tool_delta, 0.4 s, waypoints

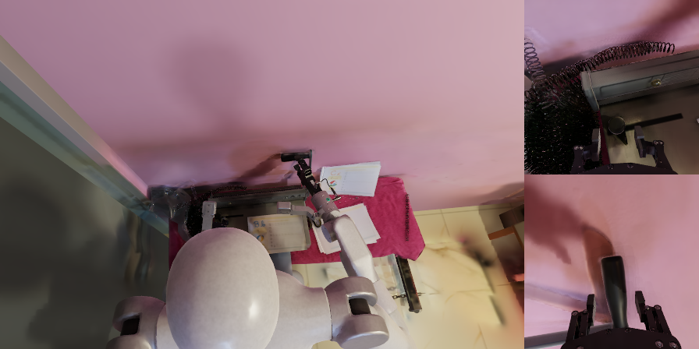R 103 957 454, -41 16 90, -3 -99 16, 48. L -195 1148 315, 5 70 71, 100 0 -7, 42. Camera 1237, -2 92 40, 100 2 0

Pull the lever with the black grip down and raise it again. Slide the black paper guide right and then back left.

R499502534488491492499 L501499523500500499501
